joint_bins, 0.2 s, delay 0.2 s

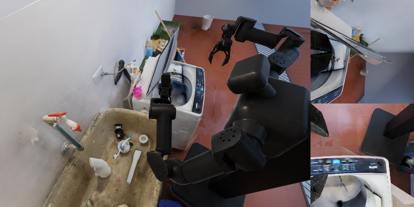R joints -102 -111 92 -116 -16 -11 98, 252 -454 335, -8 23 -97, 95 31 0, 74. L joints -39 30 -43 -118 49 42 -5, 483 -131 340, 43 -87 -25, -89 -45 1, 0. Camera 145 520 1018, 33 -51 -79, -83 -55 0

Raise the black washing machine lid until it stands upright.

142 128 117 129 125 126 123 197 118 126 130 142 128 128 117 0
